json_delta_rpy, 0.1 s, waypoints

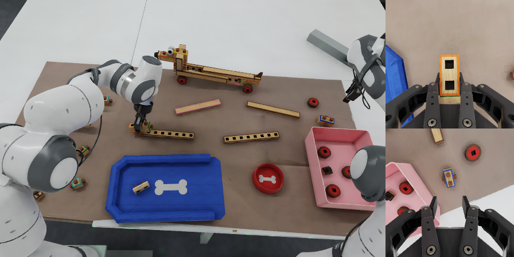R 658 -607 202, 0 0 -100, 88 -47 0, 49. L 541 252 46, -25 25 -94, 96 -6 -27, 32. Camera 0 -1 975, 51 1 -86, 6 -100 2

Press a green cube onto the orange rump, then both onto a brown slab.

{"right": {"position": {"x": -0.3, "y": 0.1, "z": 0.2}, "rotation": {"roll": 0.2, "pitch": 0.1, "yaw": -0.1}, "grip": 0.56}, "left": {"position": {"x": -0.3, "y": 0.5, "z": -9.1}, "rotation": {"roll": 0.0, "pitch": -0.3, "yaw": -0.3}, "grip": 0.00}}
